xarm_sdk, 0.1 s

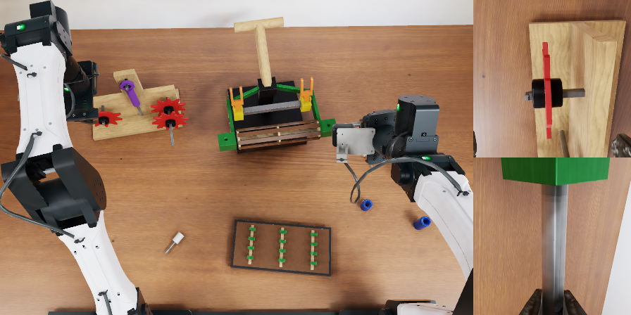R 399 -216 129, 70 16 -70, 70 9 71, 10. L 443 366 149, 8 3 -100, 99 12 8, 73. Camera 25 41 881, 37 2 -93, 0 -100 -2
right.set_servo_cartesian([399.5, -215.5, 129.5, 134.4, -3.0, 100.3])
right.set_gripper_position(91)
left.set_servo_cartesian([443.3, 365.8, 149.2, 175.2, -1.2, 97.0])
left.set_gripper_position(671)

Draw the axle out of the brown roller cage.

right.set_servo_cartesian([402.9, -228.5, 129.7, 134.6, -2.8, 101.1])
right.set_gripper_position(0)
left.set_servo_cartesian([418.0, 378.7, 186.9, 171.9, -0.7, 88.9])
left.set_gripper_position(676)
